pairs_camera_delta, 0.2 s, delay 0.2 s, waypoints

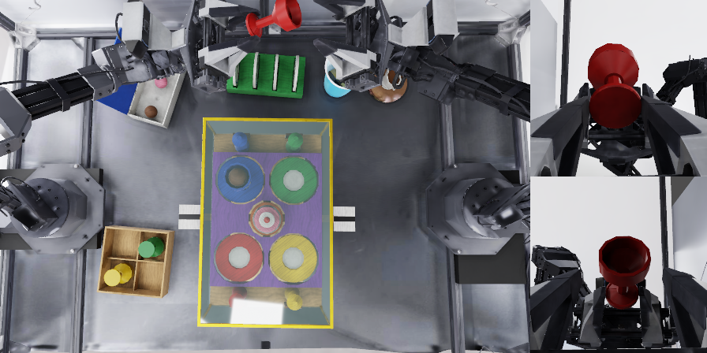R 81 -218 511, -83 -6 -56, 1 -100 10, 57. L -20 -217 528, 83 -7 -56, 0 99 -12, 35. Camera 865, -1 -9 -100

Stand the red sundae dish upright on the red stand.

R: position x=+0 y=+1 z=-1 rotation rx=+0.1 ry=+0.0 rz=+0.0 grip=+1 | L: position x=+0 y=+5 z=-13 rotation rx=+1.0 ry=+1.3 rz=+0.3 grip=-11
